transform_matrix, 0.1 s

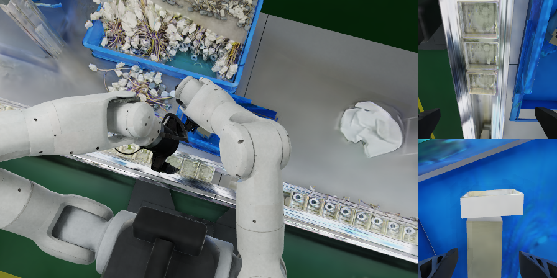R 400 59 76, 0 0 -100, 93 -38 0, 48. L 244 60 272, 0 -40 -92, 100 -1 0, 79. Camera 100 -56 1114, 24 7 -97, 28 -96 1
right matrix: 0.376 0.927 -0.003 0.400 0.927 -0.375 0.002 0.059 0.001 -0.003 -1.000 0.076; gripper: 0.048
left matrix: 0.014 1.000 -0.003 0.244 0.915 -0.015 -0.403 0.060 -0.403 0.003 -0.915 0.272; gripper: 0.079

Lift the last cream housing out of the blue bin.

right matrix: 0.379 0.925 -0.003 0.400 0.925 -0.379 0.000 0.056 -0.001 -0.003 -1.000 0.060; gripper: 0.047
left matrix: 0.014 1.000 -0.003 0.244 0.915 -0.014 -0.403 0.060 -0.403 0.003 -0.915 0.272; gripper: 0.080
